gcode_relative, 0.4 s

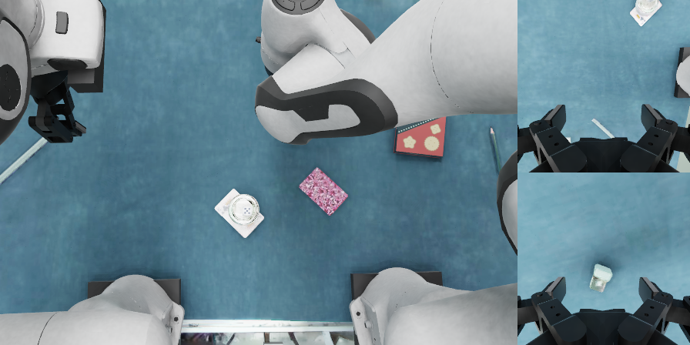R 425 -39 57, -1 -2 -100, -94 33 0, 85. L 323 252 315, -2 -1 -100, -100 0 2, 85. Camera 129 32 868, 16 -2 -99, -2 -100 2

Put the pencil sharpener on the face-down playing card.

T1 G91 G1 X-0.1 Y0.3 Z-7.9 A0.0 B0.0 C0.0 S85.0
